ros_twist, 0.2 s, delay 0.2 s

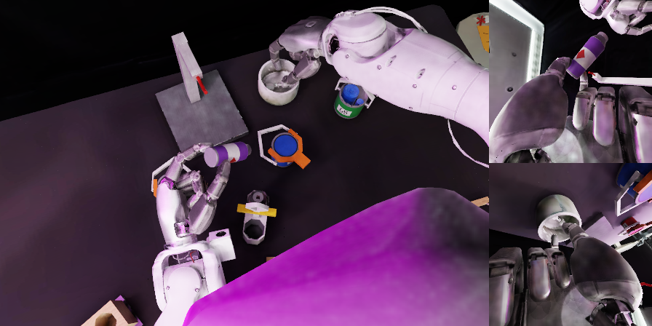R 603 -131 57, -2 26 -97, -100 -9 -1, 22, tips -41 -80 193, -37 -113 197, -24 -81 96, -2 -80 90, 17 -88 80. L 406 63 201, 41 -84 35, 91 35 -24, 30, tips -43 77 187, -42 122 193, -24 86 93, -4 87 86, 15 92 76. Camera 187 88 795, 31 -10 -94, -31 -95 0

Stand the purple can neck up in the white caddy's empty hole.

right_twist: {linear: {x: -0.108, y: 0.078, z: 0.085}, angular: {x: 0.25, y: -0.23, z: 0.23}}
right_gripper: {position: 0.024}
right_thumb: {thumb_x: 0.000, thumb_y: 0.000, thumb_z: 0.000}
right_index: {index_x: 0.000, index_y: 0.000, index_z: 0.000}
right_middle: {middle_x: 0.000, middle_y: 0.000, middle_z: 0.000}
right_ring: {ring_x: 0.000, ring_y: 0.000, ring_z: 0.000}
right_little: {little_x: 0.000, little_y: 0.000, little_z: 0.000}
left_twist: {linear: {x: 0.008, y: 0.117, z: -0.030}, angular: {x: -1.18, y: 0.88, z: 0.00}}
left_gripper: {position: 0.017}
left_thumb: {thumb_x: 0.000, thumb_y: 0.000, thumb_z: 0.000}
left_index: {index_x: 0.000, index_y: 0.000, index_z: 0.000}
left_middle: {middle_x: 0.000, middle_y: 0.000, middle_z: 0.000}
left_ring: {ring_x: 0.000, ring_y: 0.000, ring_z: 0.000}
left_little: {little_x: 0.000, little_y: 0.000, little_z: 0.000}
